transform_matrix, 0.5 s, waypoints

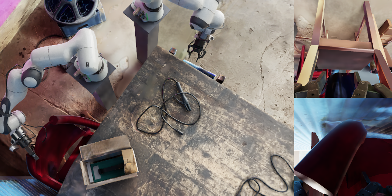R 84 -926 -94, 97 -15 -21, -21 1 -98, 88. L 372 310 -286, 24 -74 -62, 95 31 0, 57. Camera 671 -555 2015, -15 18 -97, 75 66 0
right matrix: -0.146 -0.213 0.966 0.084 -0.989 0.006 -0.148 -0.926 0.026 -0.977 -0.211 -0.094; gripper: 0.088
left matrix: -0.194 0.951 0.240 0.372 0.592 0.309 -0.745 0.310 -0.782 -0.002 -0.623 -0.286; gripper: 0.057

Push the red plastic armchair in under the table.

right matrix: -0.147 -0.213 0.966 0.076 -0.989 0.004 -0.150 -0.928 0.028 -0.977 -0.211 -0.095
left matrix: -0.194 0.951 0.240 0.372 0.591 0.309 -0.745 0.311 -0.783 -0.002 -0.622 -0.286
